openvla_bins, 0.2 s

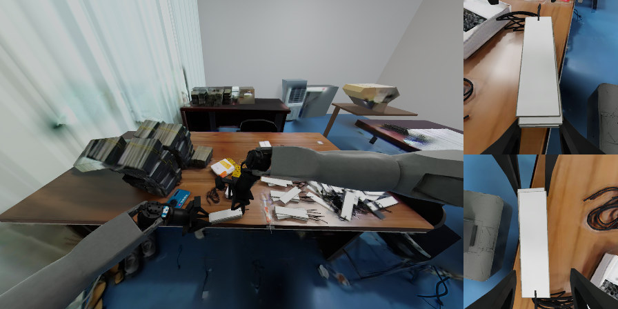R 2 192 518, -41 81 41, -19 -52 83, 49. L -95 264 525, 82 33 47, 22 57 -79, 35. Base. Camera 534, 0 -82 -58

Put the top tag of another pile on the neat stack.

148 118 141 128 139 135 140 128 128 128 128 128 128 77 128 128 128
